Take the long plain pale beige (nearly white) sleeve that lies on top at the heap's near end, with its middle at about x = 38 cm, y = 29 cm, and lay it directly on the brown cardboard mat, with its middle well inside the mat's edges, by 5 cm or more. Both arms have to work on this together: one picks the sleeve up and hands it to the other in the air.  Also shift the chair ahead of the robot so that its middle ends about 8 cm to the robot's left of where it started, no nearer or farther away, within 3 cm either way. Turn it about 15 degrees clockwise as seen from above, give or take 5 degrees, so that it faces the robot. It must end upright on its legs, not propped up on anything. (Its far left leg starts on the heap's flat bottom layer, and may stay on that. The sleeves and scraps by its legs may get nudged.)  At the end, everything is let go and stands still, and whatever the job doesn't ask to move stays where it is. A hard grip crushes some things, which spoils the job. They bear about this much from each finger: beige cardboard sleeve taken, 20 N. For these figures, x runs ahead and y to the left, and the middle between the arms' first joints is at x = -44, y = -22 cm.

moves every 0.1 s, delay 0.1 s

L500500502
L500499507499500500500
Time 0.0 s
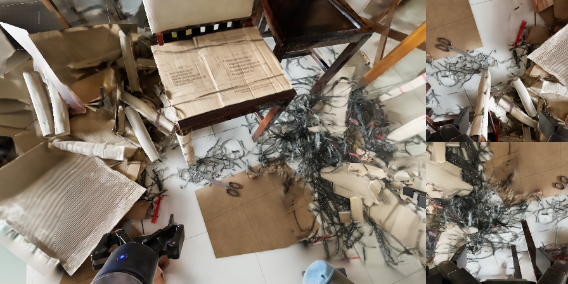C569 R634607264495588546401500489088 L471609245494589546401498490088

L500498515497499499500
L500497524496499498500
L499498533494498497500
L498500541494498497500
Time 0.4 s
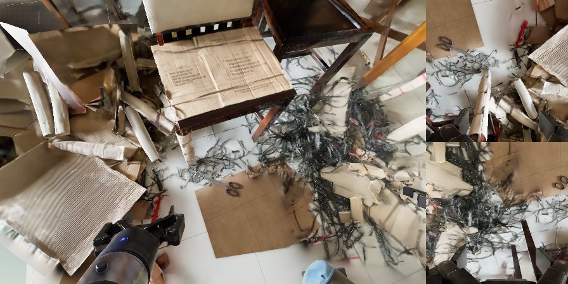C569 R634607264495588546401500489088 L471609251495590542401500489088

L496503550492497496500
L493509556492497496500
L488514564491496495500
L483523568491496494500
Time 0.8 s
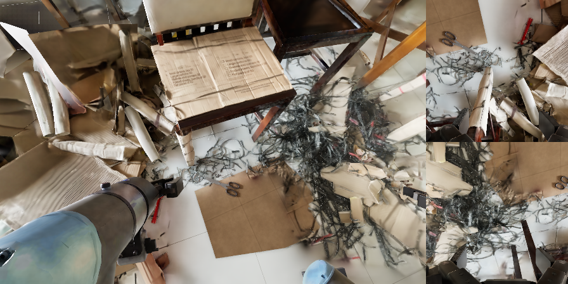C569 R634607264495588546401500489088 L469610269498594533401503485088

L477531573491496493500
L471541575491496492500
L465550576491495492500
L459560574490494491500
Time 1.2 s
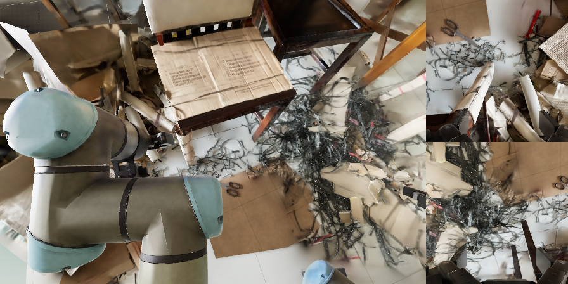C569 R634607264495588546401500489088 L460622295505597523403510479088

L454569569491494491500
L450578564491494490500
L447584556492494490500
L445589548493494490500
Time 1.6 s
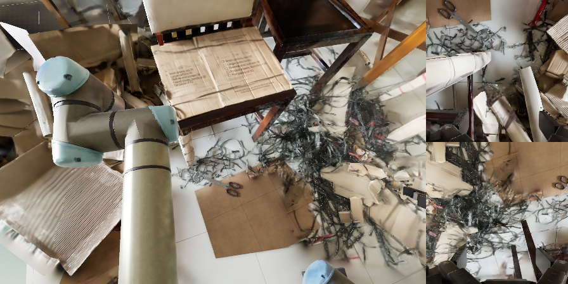C569 R634607264495588546401500489088 L444647320515598512406518470088

L445592538494494490500
L447593530495494490500
L450590522495494491500
L455584514496494491500
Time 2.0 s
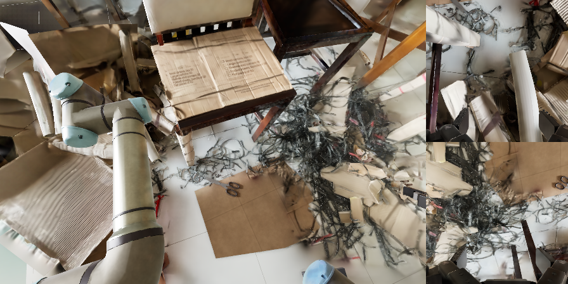C569 R634607264495588546401500489088 L424679333527596507412527462088

L460577508496495492500
L466567503497496493500
L473555501498497495500
L480542498498497496500
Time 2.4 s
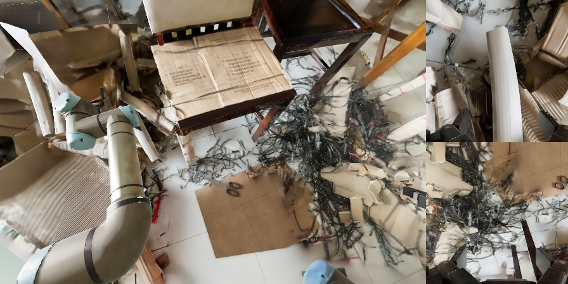C569 R634607264495588546401500489088 L411706336535593504417533455088

L488526499499498498500
L494512499
L499504500
L500502499
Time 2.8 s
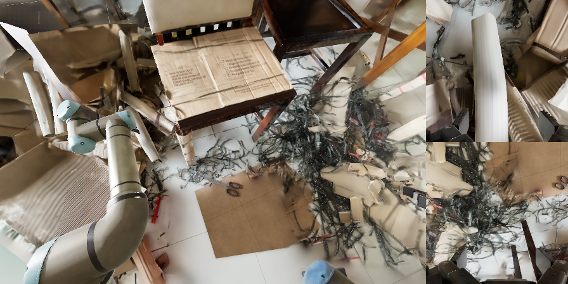C569 R634607264495588546401500489088 L407714336537593504419535453088

L500502499
hold
hold
hold
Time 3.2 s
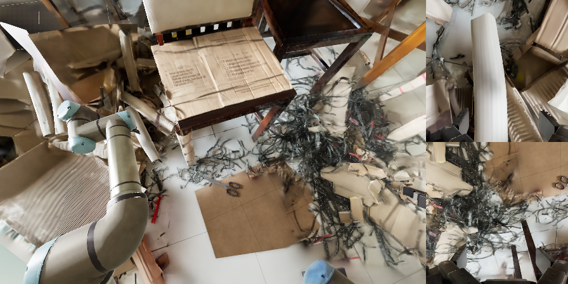C569 R634607264495588546401500489088 L407715336538593504419535453088

R498503500500508500500 L502503503502499502482
R496507499500516500500 L505505505503498504482
R494510499500522500500 L508506507504498505482
R495510499500522500500 L508502508504498506500
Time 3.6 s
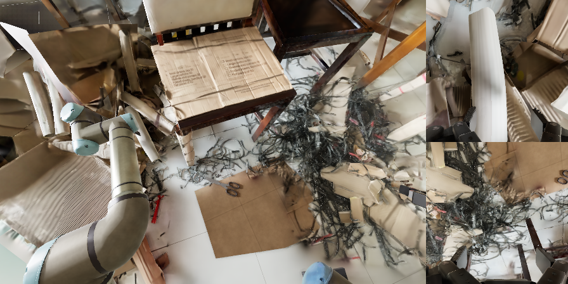C569 R633608264500588547400500502088 L407717337535594506419534452071

R495510499500522500500 L508503508505498506500
R495510499500522500500 L508503508505498506500
R495509499500520500500 L508503508504498505500
R495508499500517500500 L507504507503498504500
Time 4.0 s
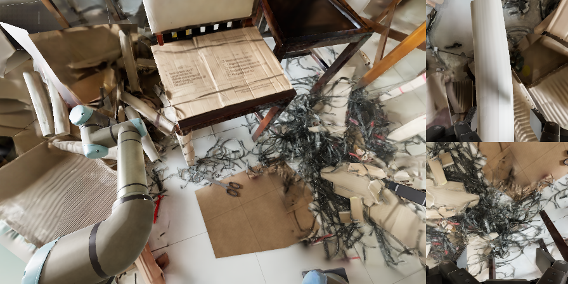C569 R631612263513588545404500529088 L410720339528595512418530452069

R497507499500514500500 L506504506503499504500
R498505499500509500500 L504502504503500502500
R499503500500508500500 L504501503
R498503500500507500500 L503502503501500501500
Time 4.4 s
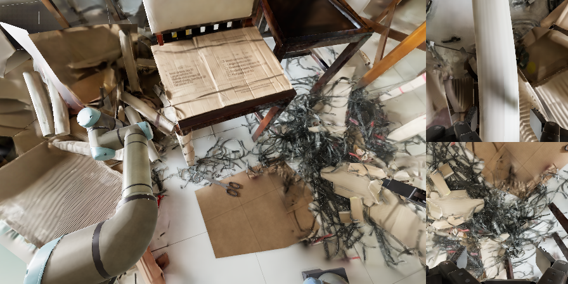C569 R630614263520588542410499544088 L412722341524596516417529452069

R498504500500508500500 L503504503
R498503500500507500500 L503505502
R498503500500507500500 L503505501
R498503500500506500500 L503505501
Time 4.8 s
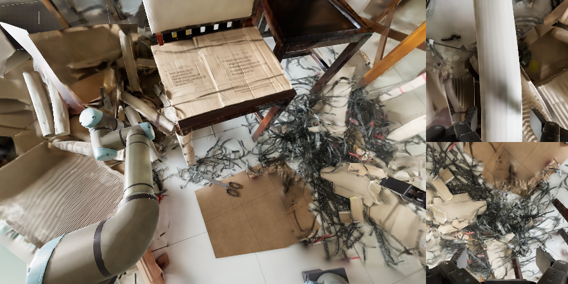C569 R630615263524588540415499552088 L412723342523596516417528452069

R499501500500505500500 L503504502
R500501500500504500500 L502504501
R499501500500504500500 L502504501
R499501500500504500500 L501503502
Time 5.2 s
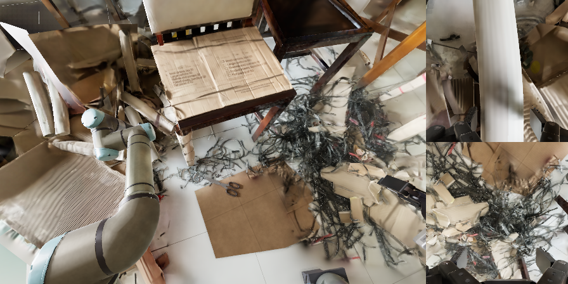C569 R629616263526588539418499557088 L413725342523596516417528452069

R499501500500503500500 L502504501
R500501500500503500500 L502503501
R499501500500503500500 L502502501
R499502500500503500500 L502503501
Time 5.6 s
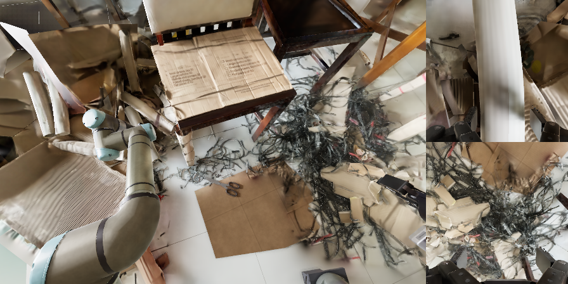C569 R629616263528588538420499561088 L413726342523596516417528452069

R499501500500503500500 L501503501
R500501500500503500500 L501503501
R500501500500503500500 L501502501
R500501500500503500500 L501502501
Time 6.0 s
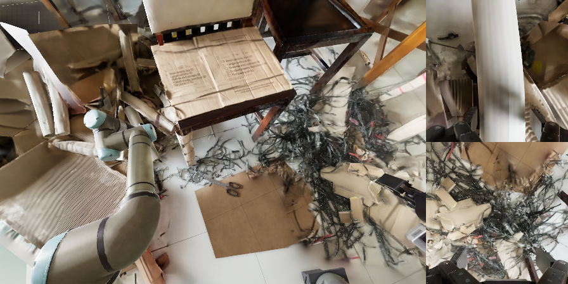C569 R629617263529588537423499564088 L413727342523596516417528452069

R499501500500503500500 L502502501
R499501500500503500500 L502502501
R499500500500503499500 L502503501
L501502501
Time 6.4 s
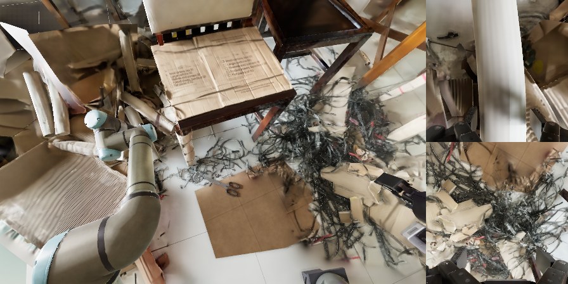C569 R628618263531588535425499567088 L414728342523596516417528452069

L501501501500499500482
L501500501500499500482
L501500500500500500483
hold
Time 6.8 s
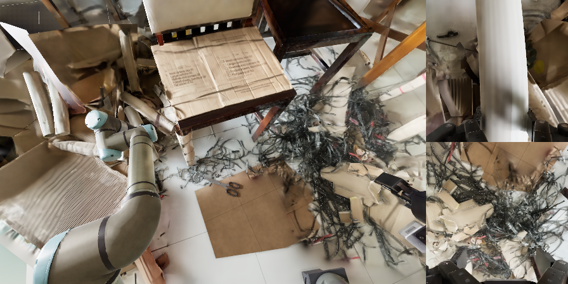C569 R628617263531588535426500567088 L414728343523596516417528451053

hold
hold
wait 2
L503496495
L505492490499500499500
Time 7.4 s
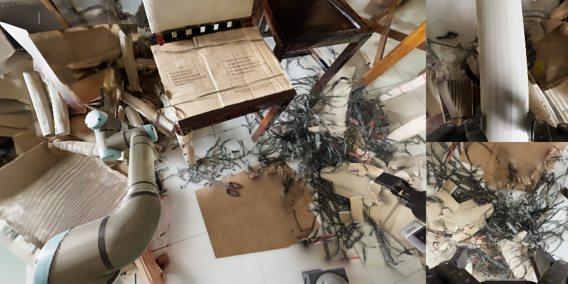C569 R628617263532588535426500567088 L414729342523596516417528452052

L509485482497500499500
L511481479496500498500
L513479475496500498500
L513479476497500497500
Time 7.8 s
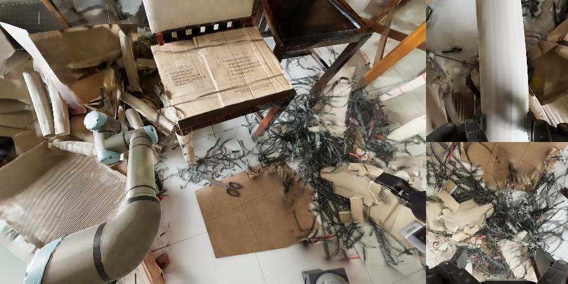C569 R628617263532588535426500567088 L418723335525596512418528450052

L512478474497501498500
L511477473497502498500
L509471463499507498500
L509466455501511497500
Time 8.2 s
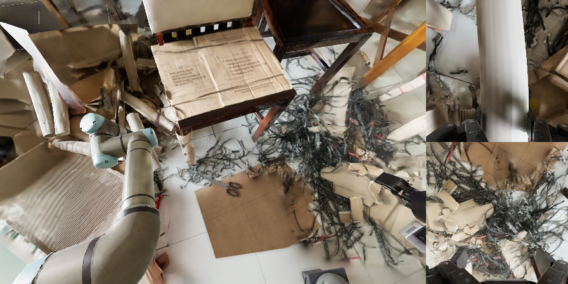C569 R628617263532588535426500567088 L422717326528596508418528451052

L507463448502514496500
L506463448502514496500
L505463448502515496500
L506462448503515497500
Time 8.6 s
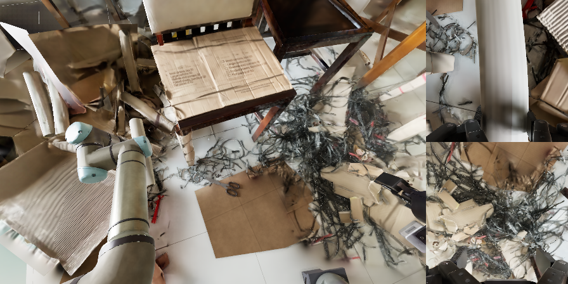C569 R628617263532588535426500567088 L425705308533594504412532465052

L506463448503515497500
L506464448503514497500
L506464448502515497500
L507463448502515497500
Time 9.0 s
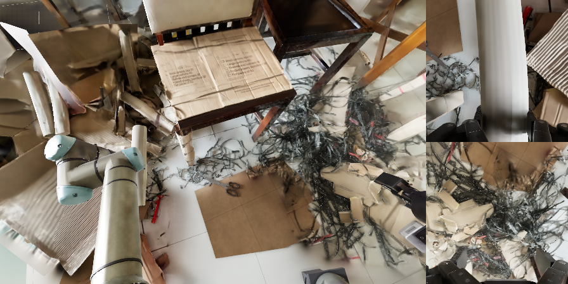C569 R628617263532588535426500567088 L427692289537593500409537483052

L509463449503517496500
L510463449503517496500
L512463450503519496500
L514463450503520496500
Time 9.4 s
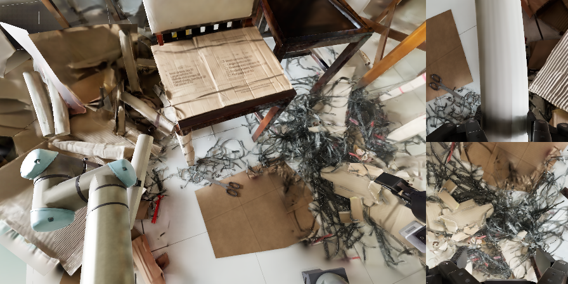C569 R628617263532588535426500567088 L431679270541591495409542504052

L516465452503521495500
L517467454503521495500
L518468458503521495500
L518469460504521496500
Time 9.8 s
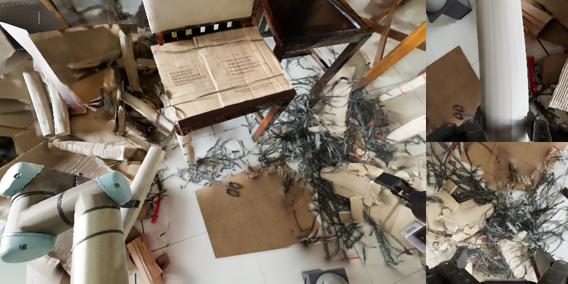C569 R628617263532588535426500567088 L437667253544589486416546528052

L520470463504521495500
L520472464503521496500
L517478472502517496500
L513483478502514497500
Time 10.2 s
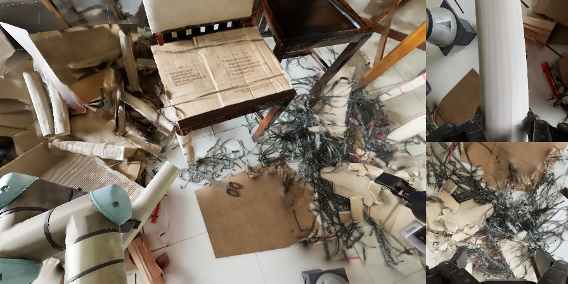C569 R628617263532588535426500567088 L445655239545587477431549552052

L507491489501507498500
L503495495501503500500
hold
hold
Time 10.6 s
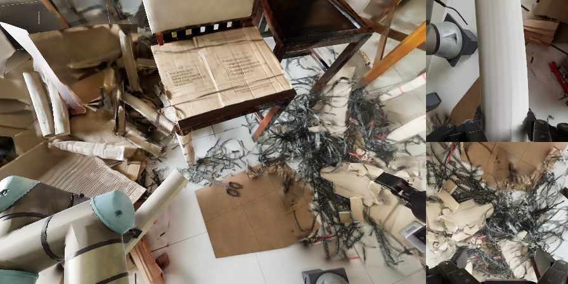C569 R628617263532588535426500567088 L447653236544586475435550557052

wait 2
L502502503
L508509510
L518518520500500501500
L530529529500501502500
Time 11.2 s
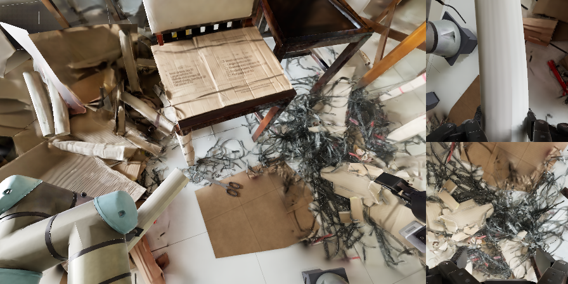C569 R628617263532588535426500567088 L449656239544587476434549557052

L543537535
L554544538501501502500
L565549538501501502500
L576552534
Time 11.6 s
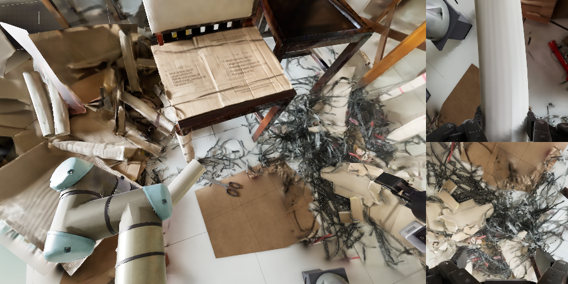C569 R628617263532588535426500567088 L467670252541588477434546559052

L585554528501501501500
L592554519501501500500
L595552508501502500500
L596549496
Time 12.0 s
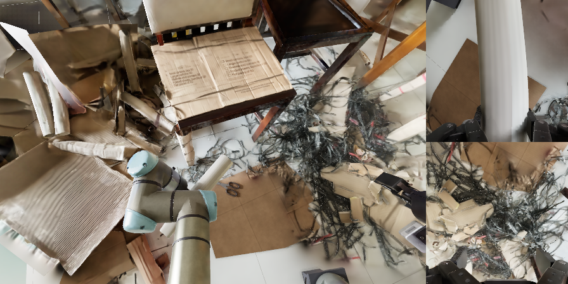C569 R628617263532588535426500567088 L495687260540589477434545560052

L593546485500502499500
L589542476499502498500
L581536468499503497500
L572530463498502498500
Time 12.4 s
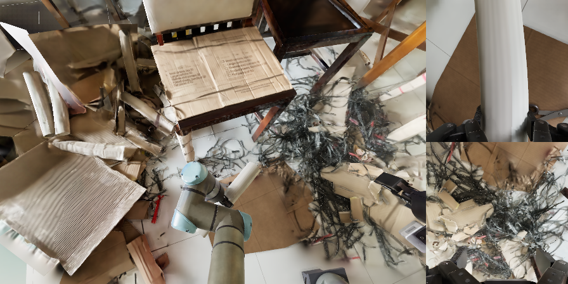C569 R628617263532588535426500567088 L532704253541588476437546562052

L561525461498502498500
L551520463498502498500
L539516467498502498500
L528511474
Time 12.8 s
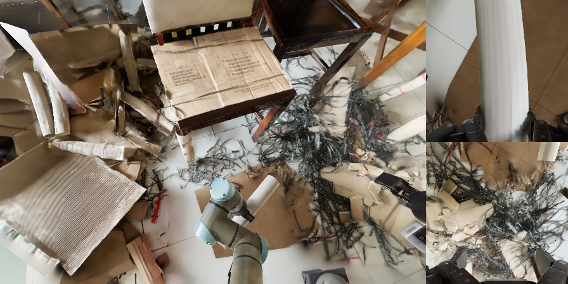C569 R628617263532588535426500567088 L550711242542587474439549563052

L516507483498501499500
L507503492
L501501498
hold
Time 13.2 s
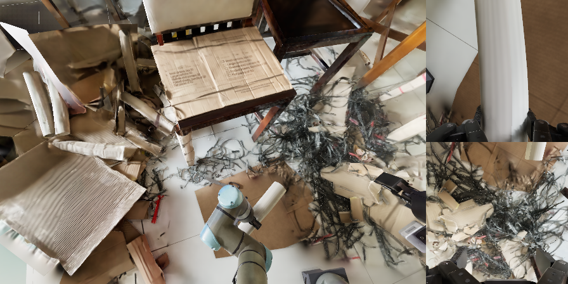C569 R628617263532588535426500567088 L555713236543586472441551563052

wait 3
R493513506499499502500
R473545519496498508500
R444591531492497515500
R416632528487497520500
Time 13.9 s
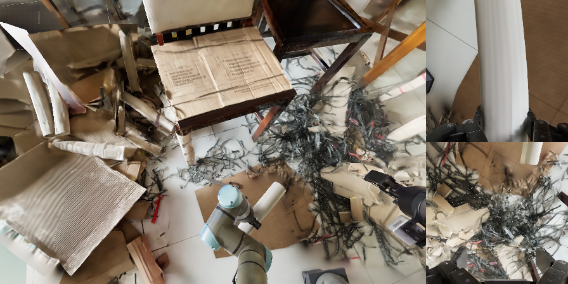C569 R623627267526591533425497566088 L555713236543586471441551563052

R438596514491498514500
R430604495488499514500
R423612475486501515500
R432602474486500513500
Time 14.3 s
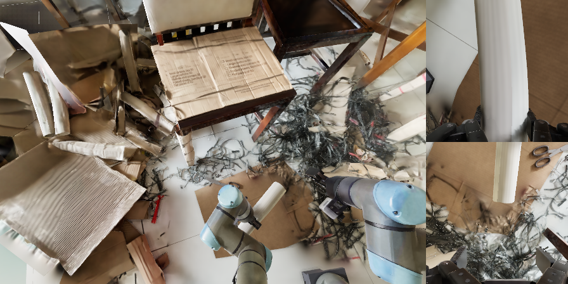C569 R592673269503598517425491565088 L555713236543586471441551563052

R443584462487501510500
R454569457488501508500
R453572452487501508500
R480531476494501503500
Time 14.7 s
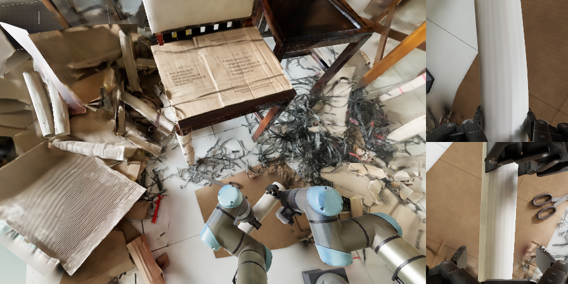C569 R575699256493600503426493567088 L555713236543586471441551563052

R495508494
hold
hold
hold
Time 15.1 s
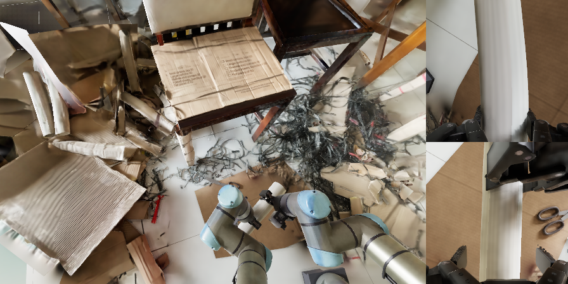C569 R572704252492600499427494568088 L555713236543586471441551563052

R500505500
R500510500499500501500
R500512500
R500511500
R499510500
R499510500
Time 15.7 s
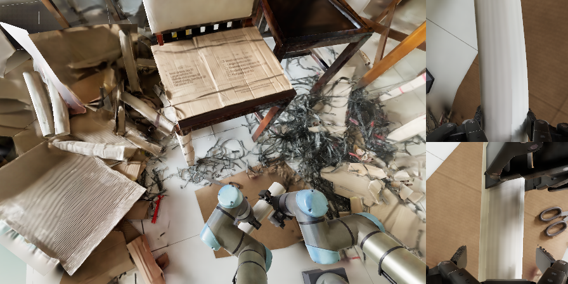C569 R572707253491600499427494568088 L555713236543586471441551563052

R499509500
R500508499
R499507499
R499507499
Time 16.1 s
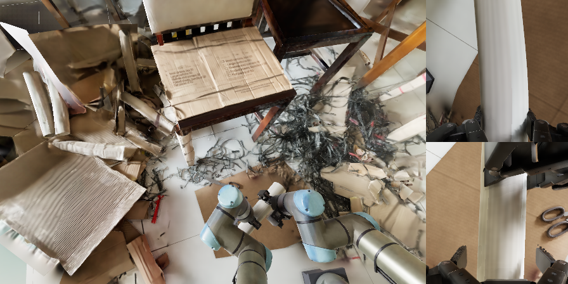C569 R572711253491600499427494568088 L555713236543586471441551563052

R499506500
R500506499
R500505499
R500504499
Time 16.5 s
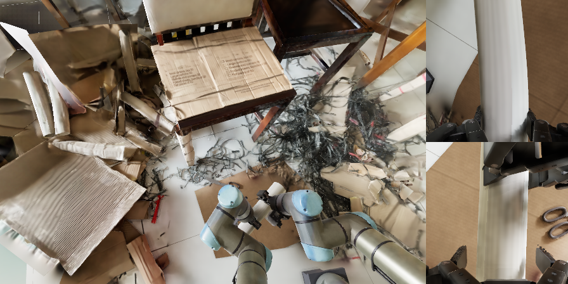C569 R571712253491600499427494568088 L555713236543586471441551563052

R499503500
R499503499
R499504499
R500504499
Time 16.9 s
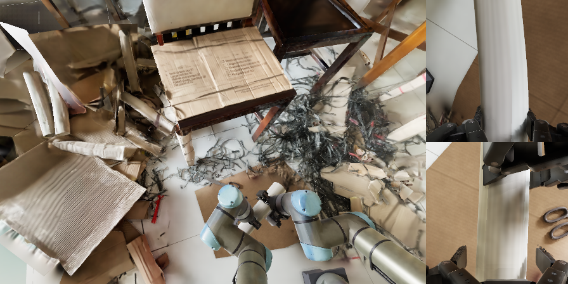C569 R571714253491600499427494568088 L555713236543586471441551563052

R500503500
R500503500
R500503500
R499503500
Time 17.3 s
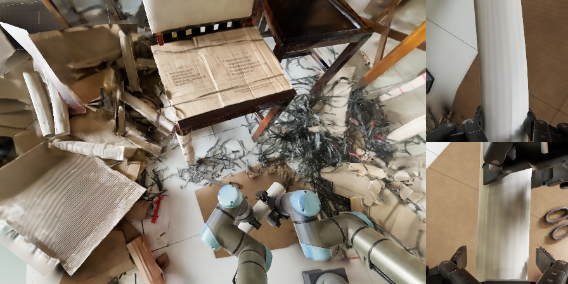C569 R571715253491600499427494568088 L555713236543586471441551563052

R499503499
R499503499
R500503499
R500503499
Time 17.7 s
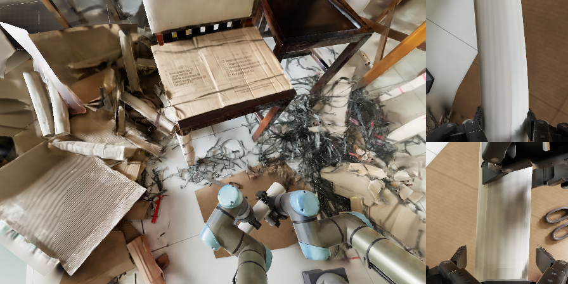C569 R571716253491600499427494568088 L555713236543586471441551563052

R500503499
R500502500500500501476
R500501500500500501476
R500500500500500501477
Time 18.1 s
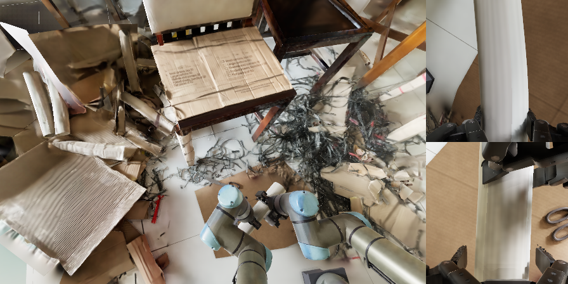C569 R571716253490599499427494568072 L555713236543586471441551563052

R500500500500500500491
hold
hold
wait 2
L501500499500500500536
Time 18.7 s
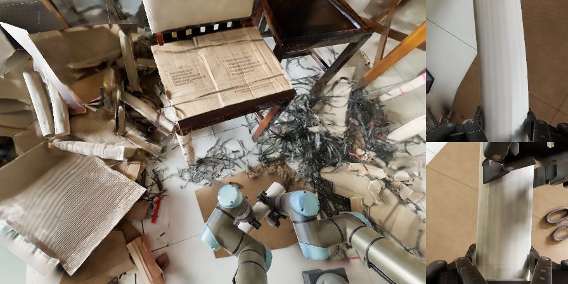C569 R571716253490599499427494568064 L555713236543586471441551563052

L500500500500500500536
L497494502500500500535
L492487504500500500522
L486476507501500500510
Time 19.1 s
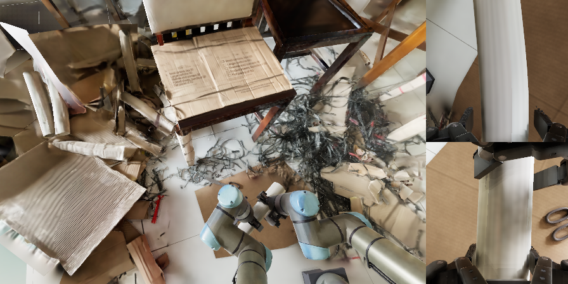C569 R571716253490599499427494568064 L555713236543586471441551563083

L481470508
L472465505
L466463501
L460463495
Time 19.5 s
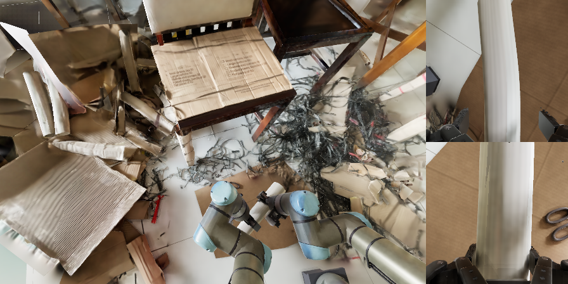C569 R571716253490599499427494568064 L546700238543586471441551563088

L458465492
L457467490
L456467489
L456467490
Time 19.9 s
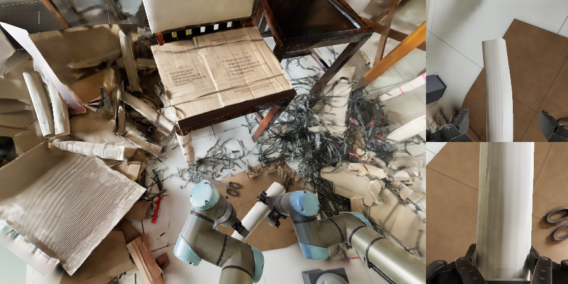C569 R571716253490599499427494568064 L532690235543586471441551563088

L456467490
L472479494
L488490498
hold
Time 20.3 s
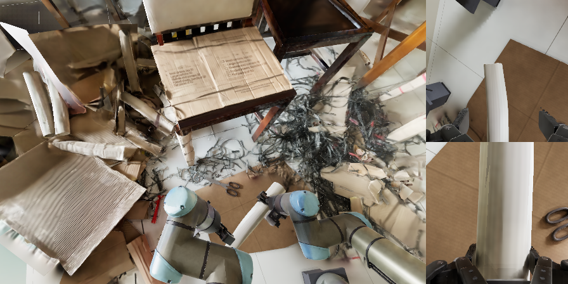C569 R571716253490599499427494568064 L520680232543586472441551563088

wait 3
R500506500
R500512500
R500517500501499499500
R501512499
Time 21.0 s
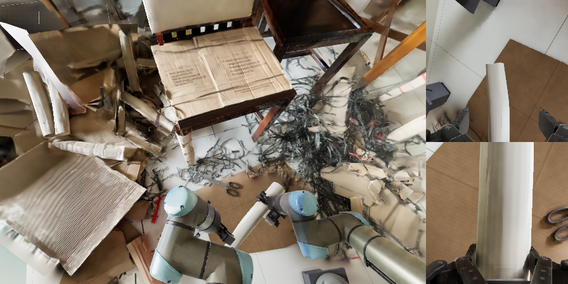C569 R571719253490599499427493568064 L520680232543586472441550563088

R501512499
R501513500
R501517500
R501512500
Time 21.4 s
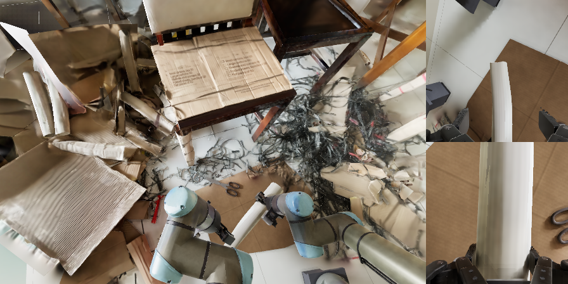C569 R571723253491600500426493567064 L520680232543586472441550563088

R501512499501500499500
R501513500
R501517500
R501512500
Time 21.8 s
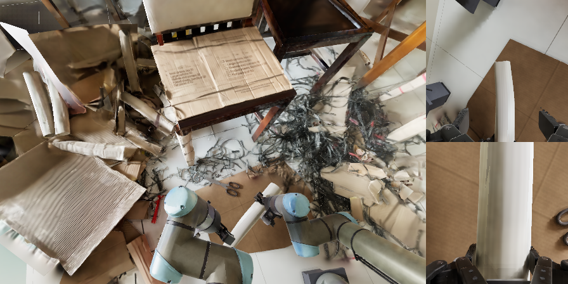C569 R571728253491600501426493567064 L520680232543586472441550563088

R501512499501499499500
R501513499
R501517500
R501512500
